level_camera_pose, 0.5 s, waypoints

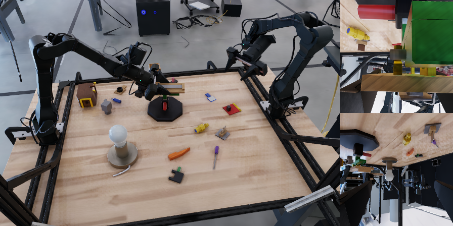R 263 545 813, -68 49 -54, 63 0 -78, 78. L -8 602 790, 87 49 -2, 2 1 100, 60. Camera 726, 0 69 73, 100 0 0
R566636453432549446563500422078 L498650447587549498502501600060

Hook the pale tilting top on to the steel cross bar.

R566636453432549446563501422079 L496650448587549499501501600019
